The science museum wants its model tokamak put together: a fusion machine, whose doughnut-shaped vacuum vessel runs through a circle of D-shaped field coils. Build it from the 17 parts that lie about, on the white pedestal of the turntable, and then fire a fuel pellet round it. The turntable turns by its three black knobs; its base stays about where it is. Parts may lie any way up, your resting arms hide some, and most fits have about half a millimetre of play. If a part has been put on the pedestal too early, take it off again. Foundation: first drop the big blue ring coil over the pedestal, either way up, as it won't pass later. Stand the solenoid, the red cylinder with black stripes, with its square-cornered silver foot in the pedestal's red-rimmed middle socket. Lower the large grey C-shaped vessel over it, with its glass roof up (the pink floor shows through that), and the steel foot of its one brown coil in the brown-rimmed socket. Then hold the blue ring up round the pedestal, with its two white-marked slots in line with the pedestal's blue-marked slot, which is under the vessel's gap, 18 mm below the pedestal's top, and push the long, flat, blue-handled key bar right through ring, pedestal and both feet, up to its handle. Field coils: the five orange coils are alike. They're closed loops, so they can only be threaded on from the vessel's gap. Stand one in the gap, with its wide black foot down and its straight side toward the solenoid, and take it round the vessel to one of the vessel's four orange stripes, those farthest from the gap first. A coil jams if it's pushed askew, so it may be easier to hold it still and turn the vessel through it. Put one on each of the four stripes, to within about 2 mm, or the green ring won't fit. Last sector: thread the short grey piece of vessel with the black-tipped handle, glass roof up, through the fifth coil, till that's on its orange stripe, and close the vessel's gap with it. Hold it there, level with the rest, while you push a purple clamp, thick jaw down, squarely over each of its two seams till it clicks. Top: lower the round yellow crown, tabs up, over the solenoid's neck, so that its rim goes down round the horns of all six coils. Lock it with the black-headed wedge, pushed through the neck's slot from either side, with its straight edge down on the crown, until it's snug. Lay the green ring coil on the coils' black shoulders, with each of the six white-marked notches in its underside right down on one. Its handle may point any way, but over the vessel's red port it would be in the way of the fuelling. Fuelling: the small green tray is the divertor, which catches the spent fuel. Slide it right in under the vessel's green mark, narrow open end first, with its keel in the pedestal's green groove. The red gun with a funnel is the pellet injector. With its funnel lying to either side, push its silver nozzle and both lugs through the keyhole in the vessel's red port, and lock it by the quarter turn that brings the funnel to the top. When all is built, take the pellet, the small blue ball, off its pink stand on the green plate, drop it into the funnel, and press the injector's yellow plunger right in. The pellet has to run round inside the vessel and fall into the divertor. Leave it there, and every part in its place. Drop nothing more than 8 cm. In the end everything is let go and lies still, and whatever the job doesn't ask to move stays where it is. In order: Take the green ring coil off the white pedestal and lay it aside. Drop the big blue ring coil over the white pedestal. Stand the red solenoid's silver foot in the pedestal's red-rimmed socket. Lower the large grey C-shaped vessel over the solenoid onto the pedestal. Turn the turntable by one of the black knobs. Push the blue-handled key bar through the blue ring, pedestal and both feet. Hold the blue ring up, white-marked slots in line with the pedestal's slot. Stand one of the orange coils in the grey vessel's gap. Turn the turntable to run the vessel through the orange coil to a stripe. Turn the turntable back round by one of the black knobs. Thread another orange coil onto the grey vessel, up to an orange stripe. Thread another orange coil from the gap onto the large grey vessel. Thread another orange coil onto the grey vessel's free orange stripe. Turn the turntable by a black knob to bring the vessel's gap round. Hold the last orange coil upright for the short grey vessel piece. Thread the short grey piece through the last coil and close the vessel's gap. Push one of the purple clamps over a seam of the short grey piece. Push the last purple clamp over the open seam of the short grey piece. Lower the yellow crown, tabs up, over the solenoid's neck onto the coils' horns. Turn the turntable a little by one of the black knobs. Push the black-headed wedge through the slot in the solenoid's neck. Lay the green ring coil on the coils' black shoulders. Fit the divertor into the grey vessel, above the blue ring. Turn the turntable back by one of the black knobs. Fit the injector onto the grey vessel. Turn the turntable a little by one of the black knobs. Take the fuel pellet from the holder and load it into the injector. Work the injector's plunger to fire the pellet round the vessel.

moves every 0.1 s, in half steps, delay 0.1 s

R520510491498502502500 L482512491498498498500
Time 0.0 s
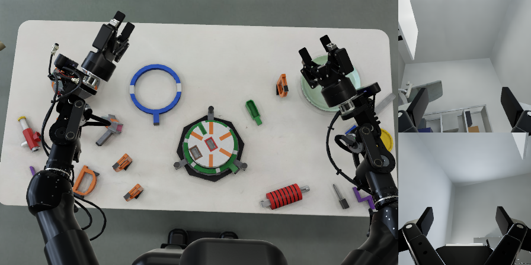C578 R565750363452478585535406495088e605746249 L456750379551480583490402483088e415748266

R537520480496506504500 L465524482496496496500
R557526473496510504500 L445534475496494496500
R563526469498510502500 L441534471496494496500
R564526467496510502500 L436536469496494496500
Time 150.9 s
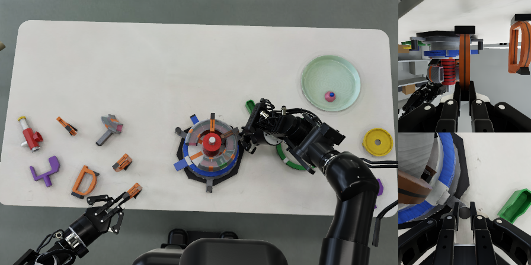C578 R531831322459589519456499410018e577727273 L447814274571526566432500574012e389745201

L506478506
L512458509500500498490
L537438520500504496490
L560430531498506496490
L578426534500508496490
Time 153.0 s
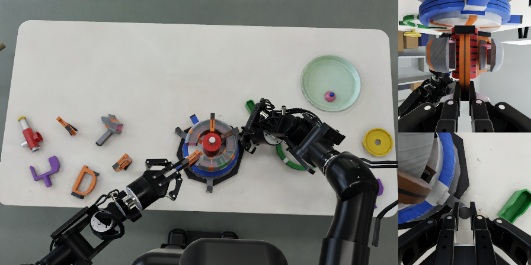C578 R531831322459589519456499410018e577727273 L490798295577526559439501579012e398762216

L512506509
L512508509
L506506506
hold
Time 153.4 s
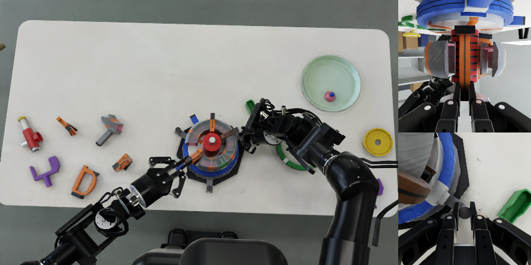C578 R531831322459589519456499410018e577727273 L492799296577526559439501579012e399764217

hold
hold
L504502502
L506502502
L506504502
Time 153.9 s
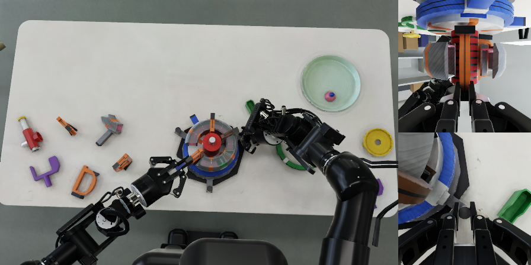C578 R531831322459589519456499410018e577727273 L492800297577526559439501579012e400764217

L506506502
L504504502
hold
hold
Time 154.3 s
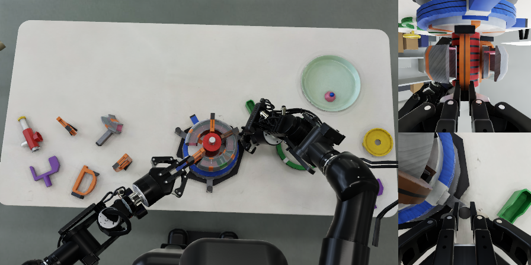C578 R531831322459589519456499410018e577727273 L493801297577526559439501579012e401765217

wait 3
R504500496 L500498500
R506500490
R507500486500502500500 L500498500500498500490
R507500488
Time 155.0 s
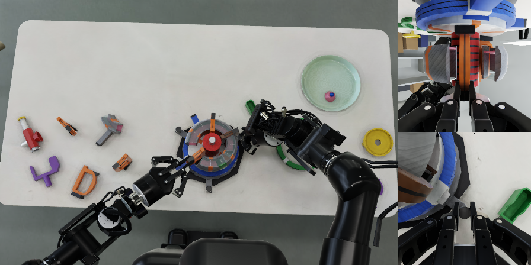C578 R532831321459589520456500410018e578726273 L493800297576525559439500579012e401765217

R507500486
R507500484
R507500484
R507500484
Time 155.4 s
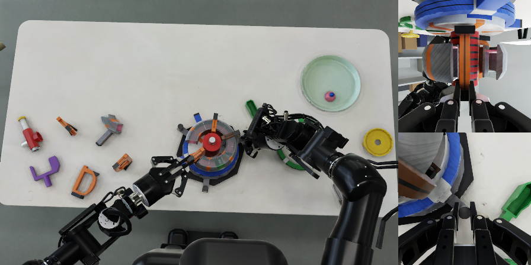C578 R533831319459589520455500411018e580725272 L493800297576526559438501579012e401765217

R507500484
R505500486
R505500486
R505500484
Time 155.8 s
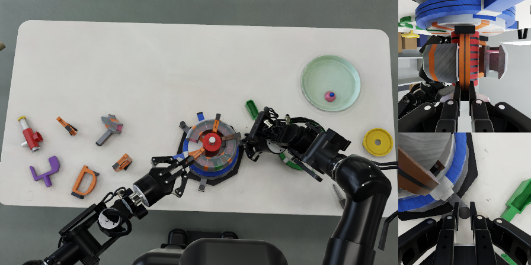C578 R533831316459589520455500411018e582724272 L493800297576526559438501579012e401765217

R505500482
R505500482
R505500482
R503500484
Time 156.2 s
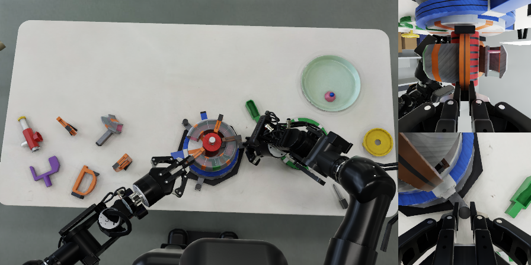C578 R534831313459589520455500411018e584722271 L493800297576526559438501579012e401765217

R503500484
R503500482
R503500480
R501500480
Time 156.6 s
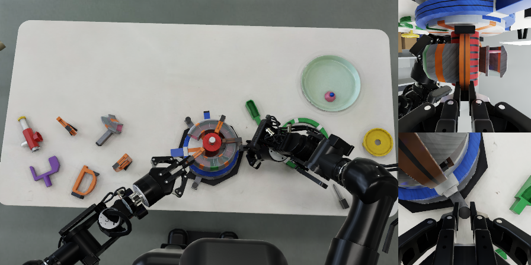C578 R534831311459589520455500411018e585722271 L493800297576526559438501579012e401765217

R501500482
R501500484
R501500482
R499500482
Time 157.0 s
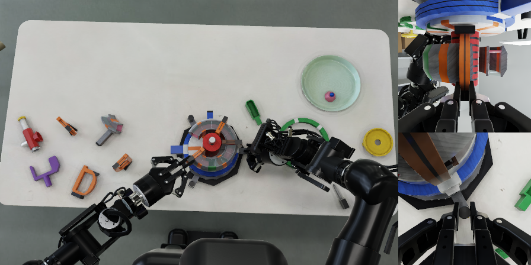C578 R535831308459589521455500411018e586721271 L493800297576526559438501579012e401765217

R499500480
R499500480
R499500478
R499500482
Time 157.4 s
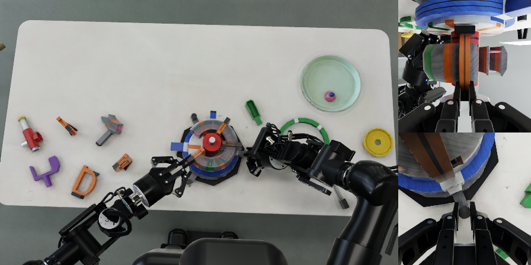C578 R534831305460589521455500411018e587720270 L493800297576526559438501579012e401765217

R497500482
R497502480
R497502478
R495500476
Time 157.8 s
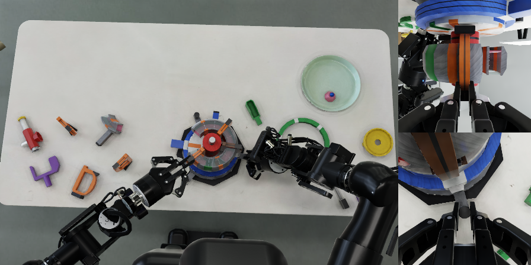C578 R534831303460589521455501411018e588720270 L493800297576526559438501579012e401765217

R495500476
R495502480
R495502480
R493500478
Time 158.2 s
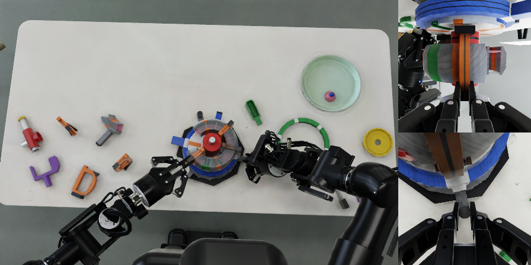C578 R534831301460589521455501411018e588719270 L493800297576526559438501579012e401765217

R491500474
R491502474
R491502476
R491500478
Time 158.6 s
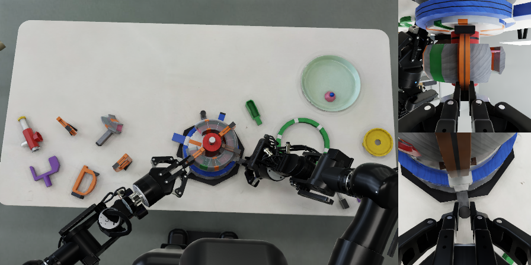C578 R533831298460589521455501411018e588719270 L493800297576526559438501579012e401765217

R489500477
R489500477
R489500475
R487500475
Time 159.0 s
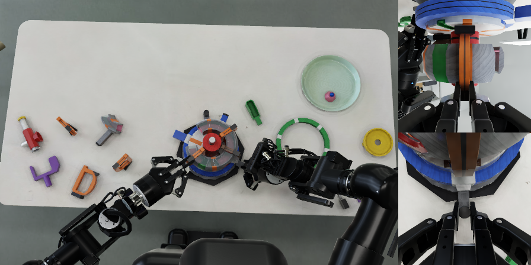C578 R532831296460589521455501411018e588719269 L493800297576526559438501579012e401765217

R487500477
R489500479
R487502479
R485502477
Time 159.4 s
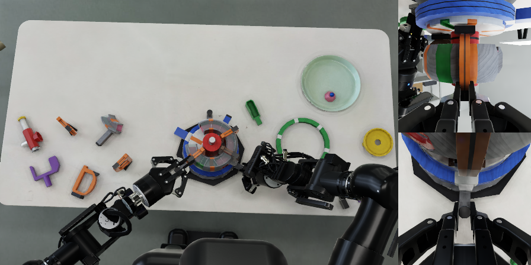C578 R531831294460589522455501411018e588719270 L493800297576526559438501579012e401765217

R483502475
R481500473
R500500500500500500500
R500500500
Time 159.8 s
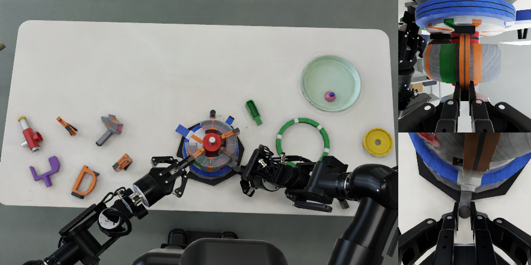C578 R530831292460589521455501411018e588719270 L493800297576526559438501579012e401765217

hold
R496500492
R496500492
R496500492
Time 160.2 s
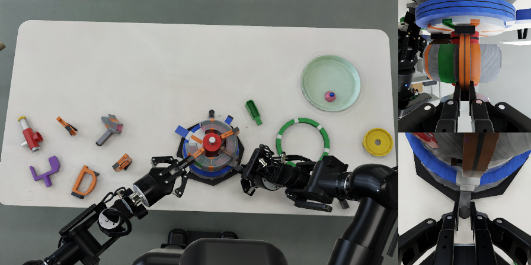C578 R530831293461589522454502411018e588719270 L493800297576526559438501579012e401765217

R491500486496498502500
R487500481494498504500
R489500485494498504500
R487502485
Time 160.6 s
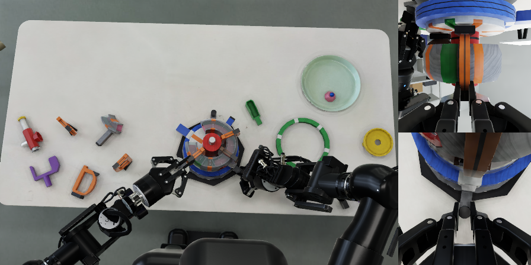C578 R529831291459589520455500411018e588720270 L493800297576526559438501579012e401765217

R487502485
R483502479
R483500479
R483500481
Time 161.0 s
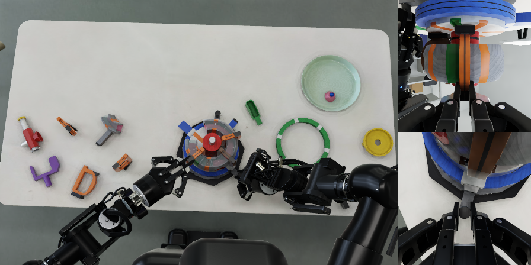C578 R527831288459589520455499411018e587720270 L493800297576526559438501579012e401765217

R483500481
R481500481
R481500481
R479500481
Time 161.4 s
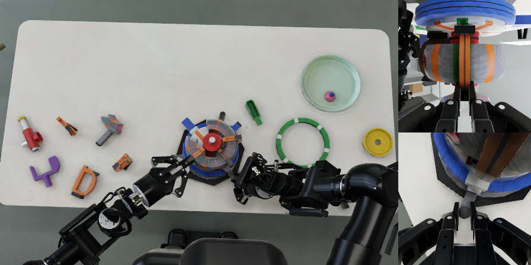C578 R524831286459589520455500411018e586721270 L493800297576526559438501579012e401765217

R479500483
R479500483
R479500483
R479500485
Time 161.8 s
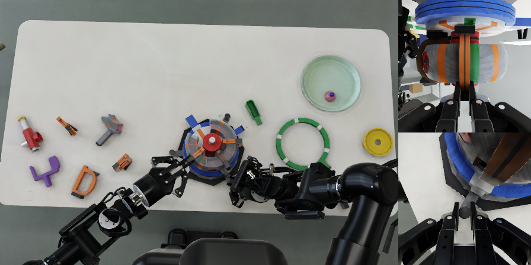C578 R521831283459589520455499411018e584722271 L493800297576526559438501579012e401765217

R477500485
R477500485
R479500485
R479500487
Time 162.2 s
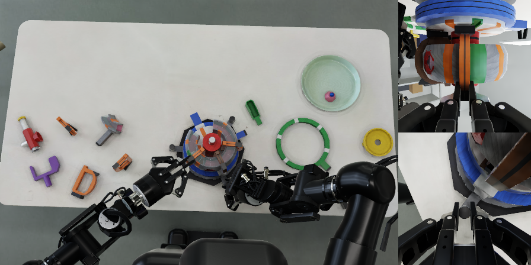C578 R517831281459589520455499411018e582723272 L493800297576526559438501579012e401765217

R477500487
R475500487
R477500489
R479500489498500500500
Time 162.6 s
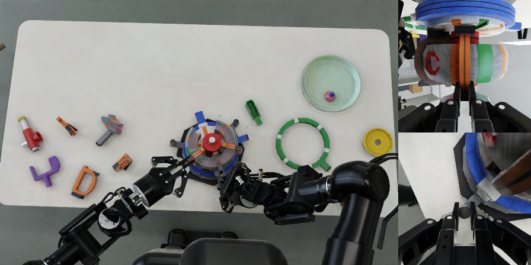C578 R514831280459589520455499411018e580724273 L493800297576526559438501579012e401765217

R480500491
R480500491
R482500491
R482500493
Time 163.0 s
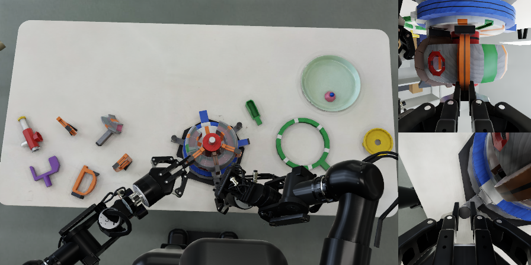C578 R511831279459589520455499411018e578725273 L493800297576526559438501579012e401765217

R486500493
R490500494
R494500494
R496500494
